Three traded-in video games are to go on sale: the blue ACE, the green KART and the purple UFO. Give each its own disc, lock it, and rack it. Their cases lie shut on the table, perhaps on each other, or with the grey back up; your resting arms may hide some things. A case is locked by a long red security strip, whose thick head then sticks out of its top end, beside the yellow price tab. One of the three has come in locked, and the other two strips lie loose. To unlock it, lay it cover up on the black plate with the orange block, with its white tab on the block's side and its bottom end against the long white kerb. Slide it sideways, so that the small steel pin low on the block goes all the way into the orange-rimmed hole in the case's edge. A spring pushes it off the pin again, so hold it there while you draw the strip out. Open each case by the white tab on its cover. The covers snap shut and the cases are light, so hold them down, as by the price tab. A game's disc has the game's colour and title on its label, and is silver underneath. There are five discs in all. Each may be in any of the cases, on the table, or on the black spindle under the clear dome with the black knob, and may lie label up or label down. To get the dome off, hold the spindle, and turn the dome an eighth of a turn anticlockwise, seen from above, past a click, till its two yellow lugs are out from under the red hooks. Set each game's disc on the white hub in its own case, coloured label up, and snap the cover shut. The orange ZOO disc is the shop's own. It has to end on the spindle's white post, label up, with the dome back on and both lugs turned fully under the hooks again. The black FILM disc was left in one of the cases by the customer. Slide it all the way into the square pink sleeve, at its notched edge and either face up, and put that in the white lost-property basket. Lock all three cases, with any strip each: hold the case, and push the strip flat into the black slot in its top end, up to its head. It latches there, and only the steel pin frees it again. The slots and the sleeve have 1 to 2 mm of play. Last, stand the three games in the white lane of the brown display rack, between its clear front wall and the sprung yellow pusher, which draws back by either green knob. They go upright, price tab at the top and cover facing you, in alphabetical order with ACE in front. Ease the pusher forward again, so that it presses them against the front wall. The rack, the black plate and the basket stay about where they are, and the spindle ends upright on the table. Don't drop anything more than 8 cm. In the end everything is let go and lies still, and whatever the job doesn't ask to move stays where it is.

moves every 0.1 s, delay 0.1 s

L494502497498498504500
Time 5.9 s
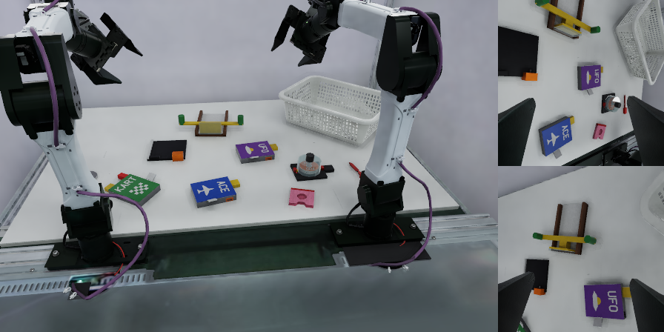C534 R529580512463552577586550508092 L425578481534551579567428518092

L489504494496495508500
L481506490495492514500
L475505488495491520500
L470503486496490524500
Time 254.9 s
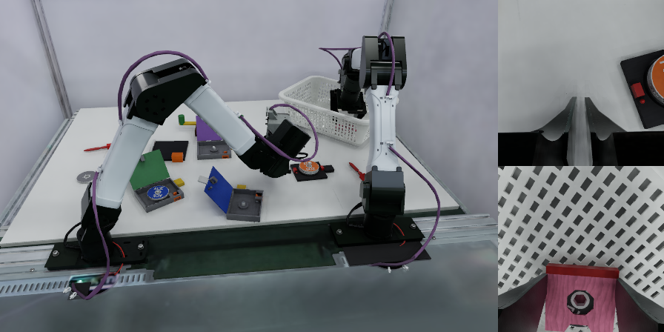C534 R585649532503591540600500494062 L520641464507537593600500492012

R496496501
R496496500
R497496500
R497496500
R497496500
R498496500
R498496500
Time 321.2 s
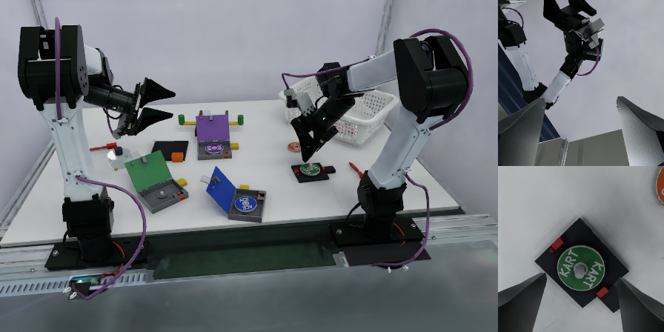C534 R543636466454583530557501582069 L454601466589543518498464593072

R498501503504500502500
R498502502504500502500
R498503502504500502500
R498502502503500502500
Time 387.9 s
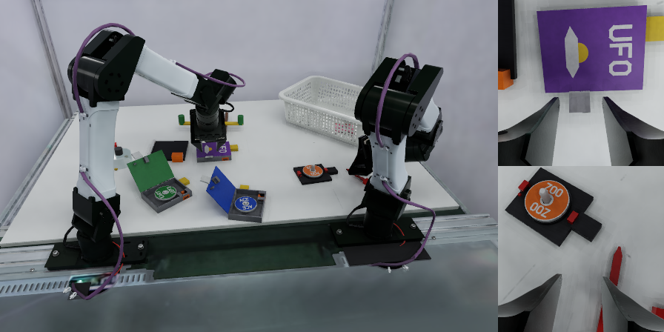C534 R572638453440547564574503568040 L472640482491578563599501513045

R517490505510502499500
R515492507509501500500
R517494507507503501500
R517493508507503501500
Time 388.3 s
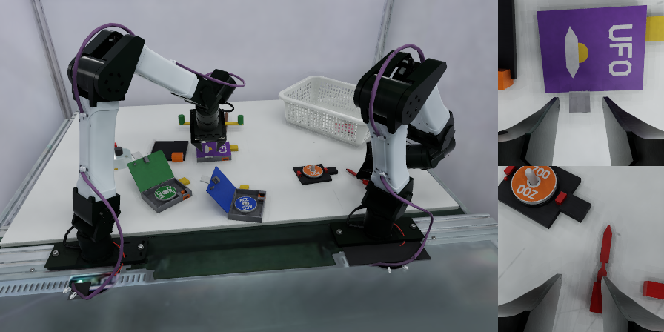C534 R577640451443547568577501564040 L472640482491578563599501513045

R516491509508503500500
R515491509508503500500
R514491510507503500500
R512493510507502501500
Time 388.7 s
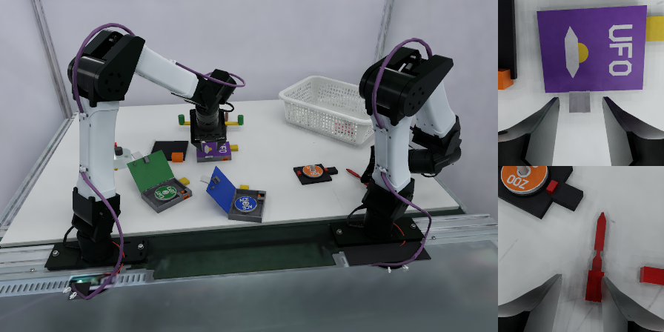C534 R580642450446547570579501561040 L472640482491578563599501513045

R510495510507502501500
R509495511507501501500
R509492511507501500500
R508491511507501500500
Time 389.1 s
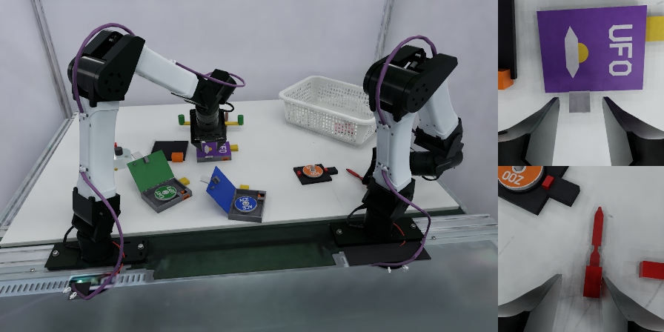C534 R581643450446547570580502560040 L472640482491578563599501513045

R507491511507501500500
R507491511507501500500
R507491510507501500500
R506491509506501501500
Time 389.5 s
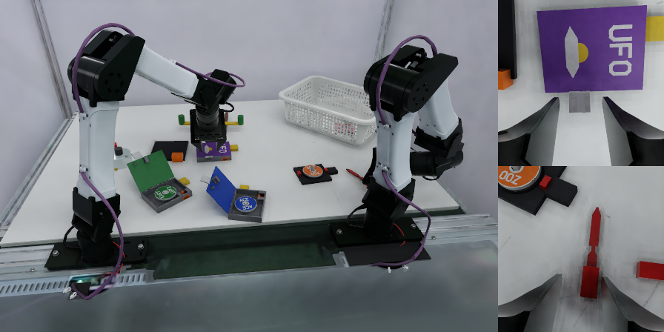C534 R581643450446546571580501560040 L472640482491578563599501513045

R505492507505501500500
R505494506504500499500
R504496504
R503498502
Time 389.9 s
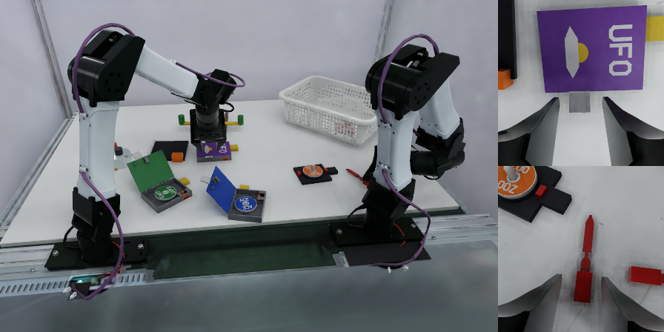C534 R582642452446542573580499559040 L472640482491578563599501513045

hold
hold
hold
hold
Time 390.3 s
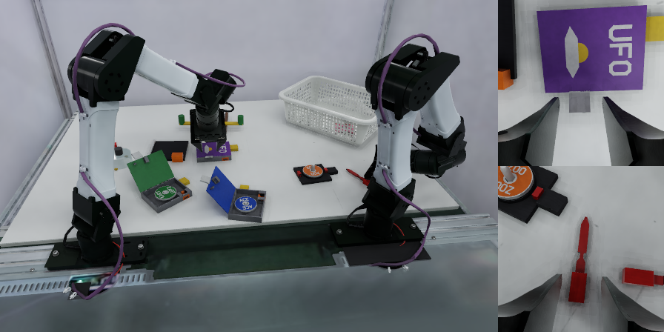C534 R583641453447542573580498560040 L472640482491578563599501513045

R500506500499502500500 L501504499501500499500
R501511500499503500500 L501508498
R500514500499504500500 L501510498
R497514498499503501500 L500511497
R494513496498502502500 L499513495
R494512496498502502500 L499514494
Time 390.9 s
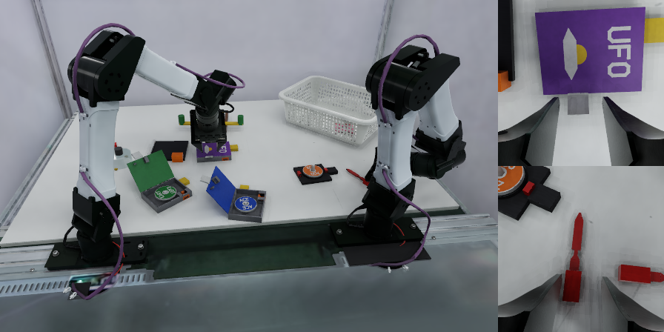C534 R584643454449542575582495558040 L473640482492577563599500513045

R492513495497501503500 L499516493
R491514494497501504500 L499516492
R492513495497501504500 L500515493
R492511495497501503500 L500514494
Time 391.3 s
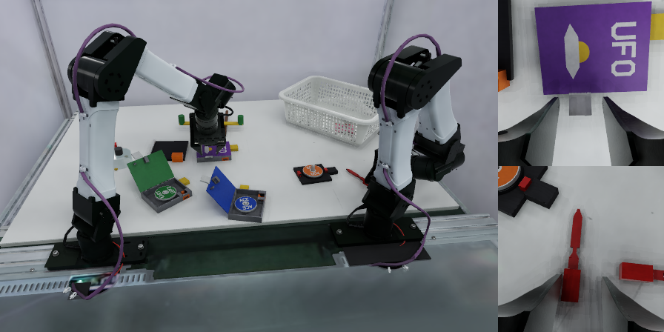C534 R584645453450542575582496557040 L472642481492577563599500513045

R492508495498500503500 L501511495
R492506495498500502500 L501509496
R492505495498500503500 L501509495
R493504496 L501510494
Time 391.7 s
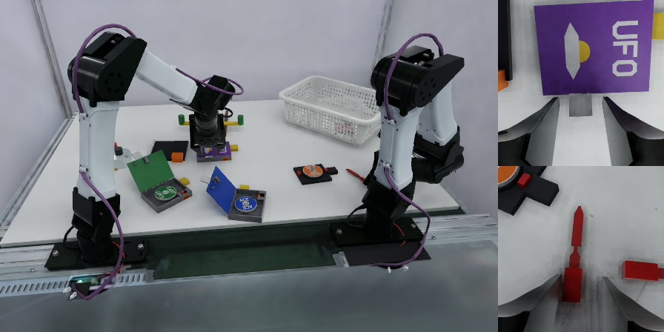C534 R584647453450542575582497557040 L472643481492577564599500513045

R492504496 L500509495
R493504496 L501506497
R495503497 L500503499
R498501499 L500502500
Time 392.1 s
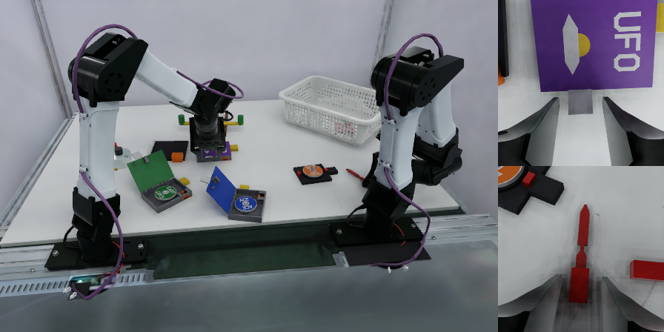C534 R583647452449542575582499557040 L472645480492577563599500513045

L499503499
L499503499
L499502499
hold
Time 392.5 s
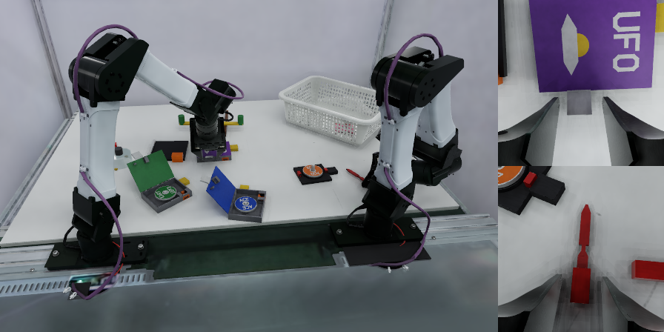C534 R582648452449542575582499557040 L472645480492577563599500513045

hold
hold
R500500500499500500460 L499500500500499501460
R500500500499500500460 L499500500500499501460
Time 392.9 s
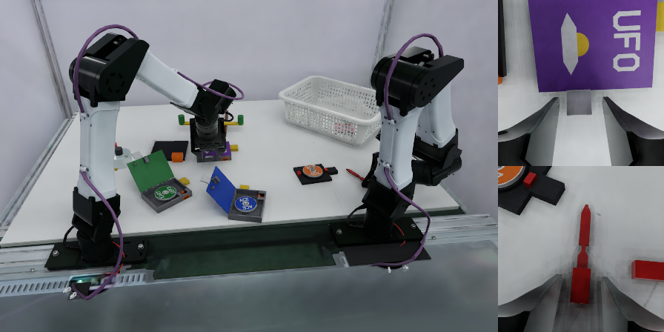C534 R582647452449542575583499556032 L472645480492577563599500513038

R500500499499500500476 L499500500500500501468
R501500499500500499485 L499500500500500500479
R501500499500500499485 L498500500500500500479
R500500500500500499485 L499500500500500500479
R497494498499499501490
R494487496497500503490 L499500500
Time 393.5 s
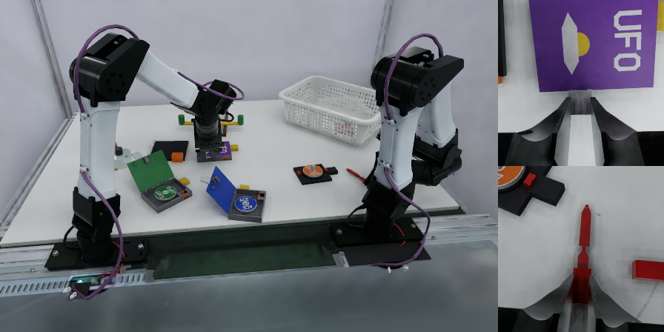C534 R582647452449542575583499556015 L473645480492577563599500513022

R492475497497499503490 L497493498499500501490
R491465500497497503490 L495487496497500502490
R488460509497494501490 L496482495499500501490
R483461514496491501490 L498477494501501500490
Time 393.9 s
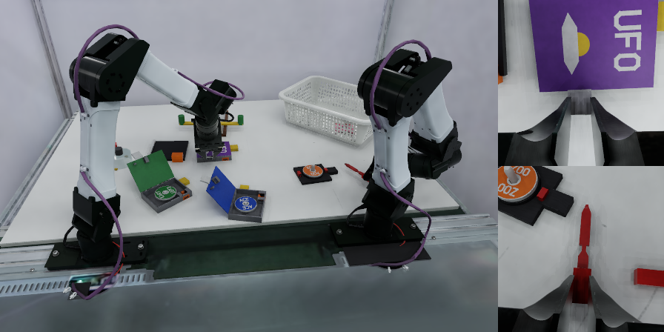C534 R580641452448542574581499558015 L472645479491577563599501513022

R474468517497488501490 L498478492
R472473519497487500490 L499480490503502498490
R482483515497492500490 L500483492503502498490
R483485519499492498490 L501487493503502498490
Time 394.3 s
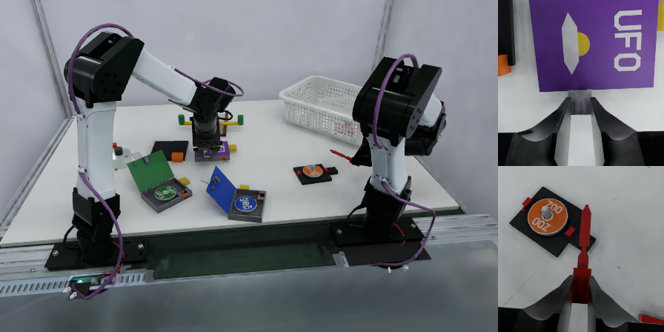C534 R569632456435542563570500572015 L471643476491578562599502512022

R481485523501491497490 L503489496504501498490
R486486522503492496490 L503489498504501497490
R482486525505490496490 L504491501505501497490
R481488527505490496490 L504493504505501497490
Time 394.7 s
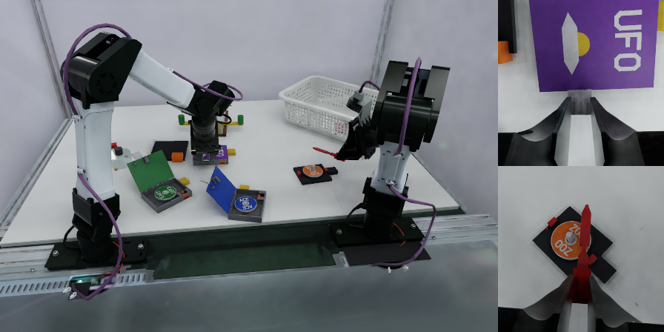C534 R560630458426543553559503581015 L470644474491579561599503511022

R480489526505490496490 L505495505505501497490
R474491527505487496490 L504498504504501498490
R473492530506487497490 L503501502503501498490
R474493531506488497490 L502503501
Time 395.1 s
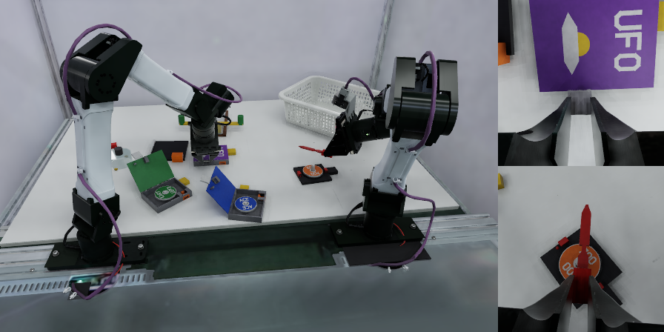C534 R551629461419543541546502589015 L471645474492578563599501511022

R469494531506486498490 L502502501
R468495531507486498490 L502502500
R468495531507486498490 L502502499
R466497530507485499490 L501502499
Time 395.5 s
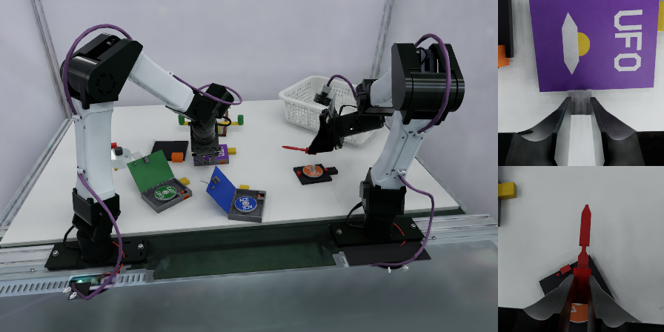C534 R540630465413543525529504596015 L471645475492576564599501512022

R465499530507485500490 L501502499
R464500530507485500490 L502502499
R462503529508484501490 L502501499
R460503529509484501490 L502502498
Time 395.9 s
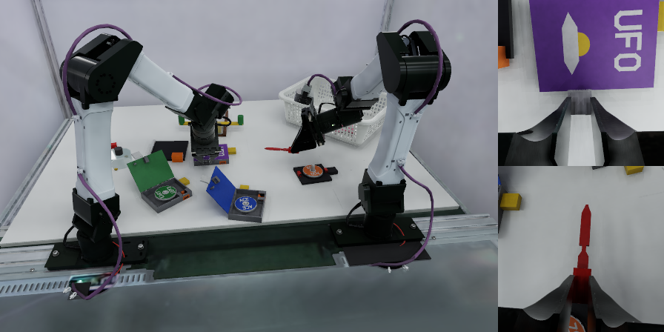C534 R529633469411544509512505599015 L471645475492576565599501511022

R462503528509485502490 L502501498
R462506527508486503490 L501501498
R466507524508488503490 L501502498
R470507522507490504490 L501501498
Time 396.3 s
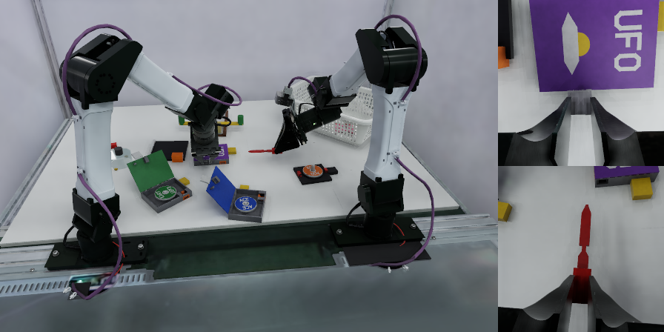C534 R518637474410544496497504600015 L471645475492576565599501511022

R475506518507493504490 L501501499
R480505516507495504490
R484502514507496504490
R486502514506497504490
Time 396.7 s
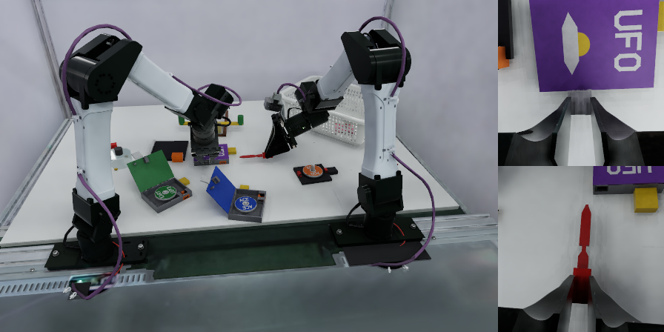C534 R512642476411544490491504599015 L471645475492576565599501511022

R488501514506498504490
R489501514506499504490
R491499512505499503490
R491500511504499503490 L501501499
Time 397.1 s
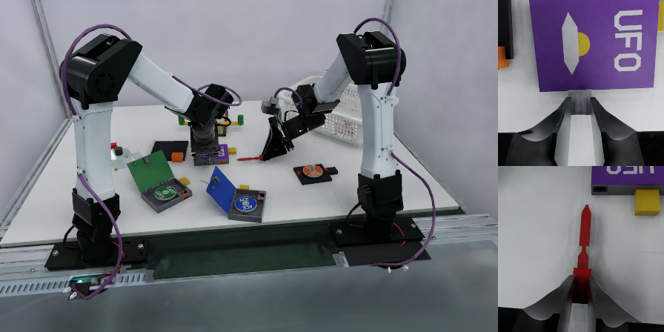C534 R510645477411544489489502599015 L471645475493576565599501511022

R492503509503499502490 L501501499
R492505508503499502490 L501501499
R492503508503500502490 L501501499
R494500509503500502490 L501501499
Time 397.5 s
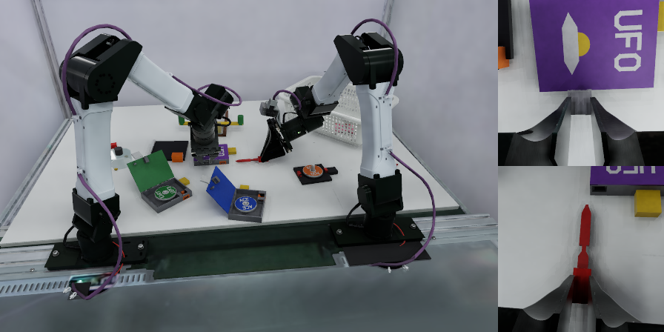C534 R509646477411544489488501599015 L471645475493576565599501511022

R495499508503500502490 L501501499
R496500507 L501501499
R496500507 L501501499
R497500507 L501501499
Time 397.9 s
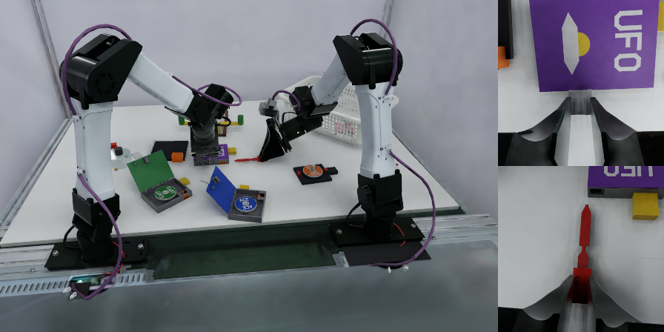C534 R508646477411543489488500599015 L471645475493576565599501511022

R497499506 L501501499
R497498505 L501501499
R497496505 L501501499
R498496504 L501501499
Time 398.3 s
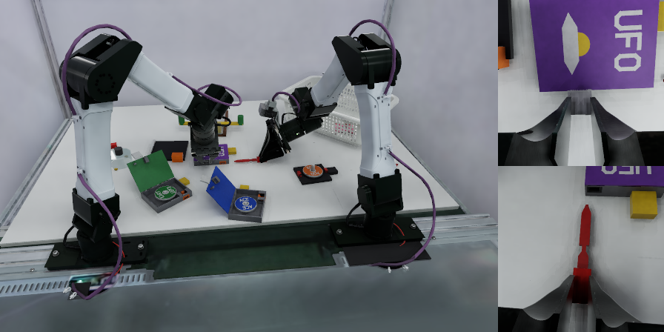C534 R508647478410543490488500599015 L471645475493576565599501511022

R498497503 L501501499
R499498501 L501501499
L501501499
hold
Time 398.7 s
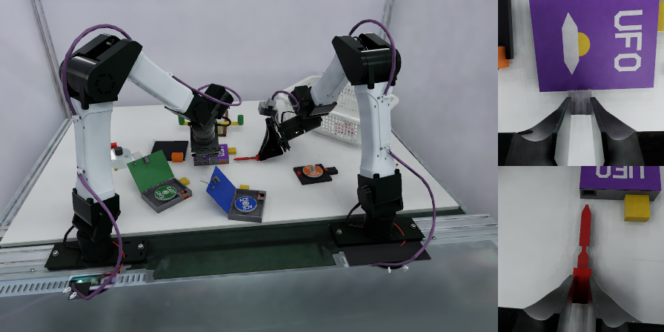C534 R508646479410543490488498599016 L471645475493576565599501511022

L501501499
R498500500 L501501499
R497500500 L501501499
R495500500 L501501499
R493499500 L501501499
R492499500 L501501499
R492499501 L501501499
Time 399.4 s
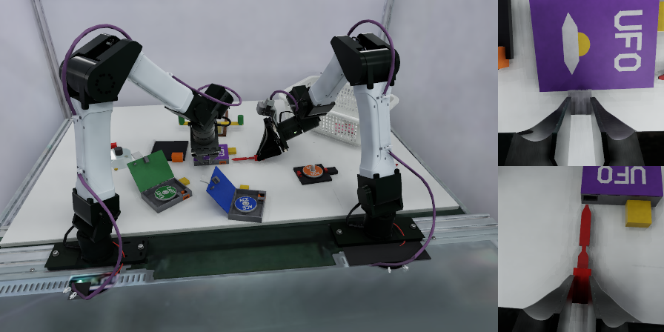C534 R506646479410542489488499599015 L471645475493576565599501511022

R491500502501501501490 L501501499
R491501503 L501501499
R491501503502502501490 L501501499
R491501502
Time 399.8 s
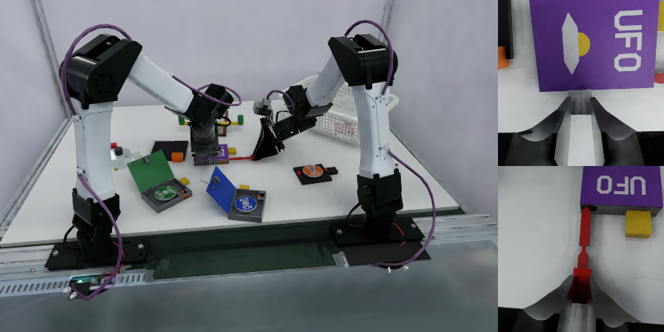C534 R503646479410541489487499599015 L471645475493576565599501511022

R491501501503501501490
R491502500503500502490
R493502499503500502490
R496502499
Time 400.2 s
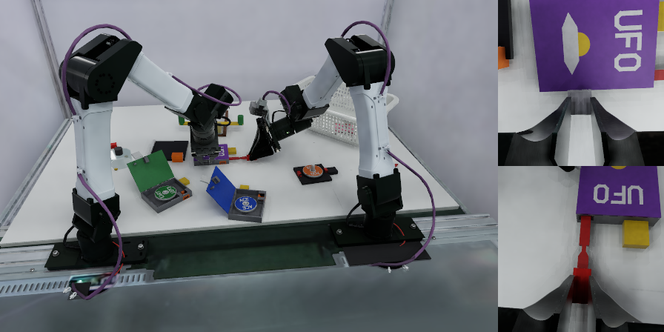C534 R500646479409541489488498599015 L471645475493576565599500511022

R500502499
R501502499
R501502499
R501502499
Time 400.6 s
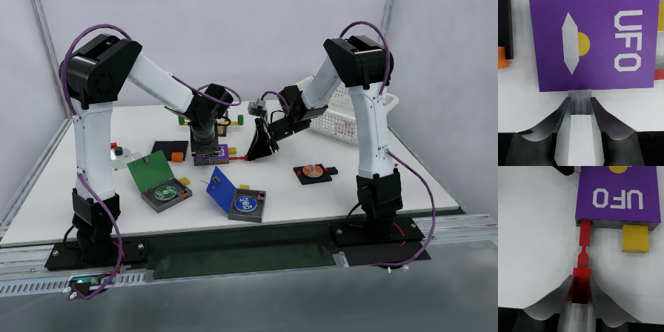C534 R499646479409540489487498599016 L471645475493576565599500511022

R501501499
R502501499
R502501499
R502501499
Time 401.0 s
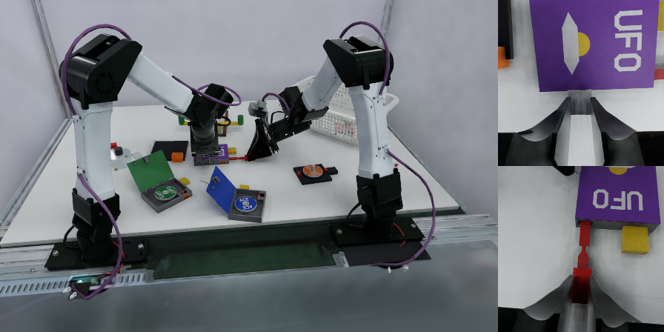C534 R499646479408539490487496599016 L471645475493576565599500511022

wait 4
R497500500499501499490
R492499501499502498490
R485499500 L505501499499501498490
R480499499 L509501500499502496490
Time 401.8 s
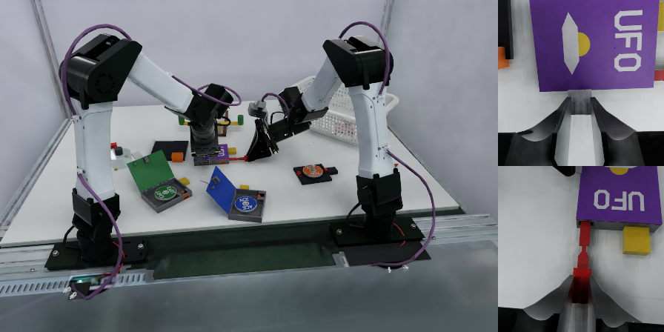C534 R498646478409539490488497599016 L471645475493576565599500511022

R478499499 L509501500499502496490
R478500499 L508501500499502496490
R479500499 L508501499499502496490
R484500500 L508501499499501497490
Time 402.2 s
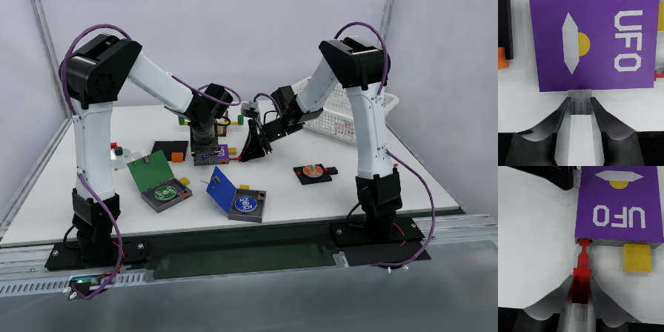C534 R494646478409541491489496599016 L471645475493576565599500510022

R485500500 L508501499499501497490
R485500500500499500490 L508501499499501497490
R483500500 L508501499499501497490
R482500500 L508501499499501497490
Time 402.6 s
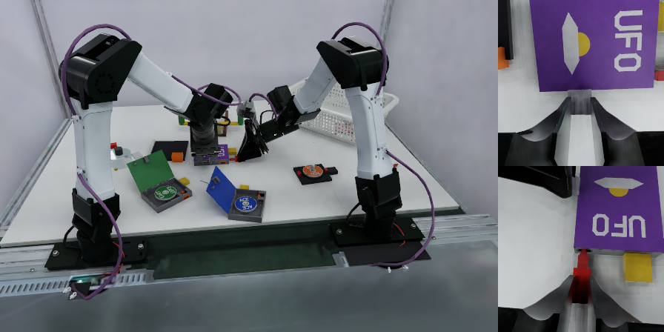C534 R492646477409542492490496599016 L471645475493576565600500510022

R482500499 L508501500499501497490
R485500500 L508501500499501497490
R487500500 L508501499499501497490
R487500500 L508501499499501497490
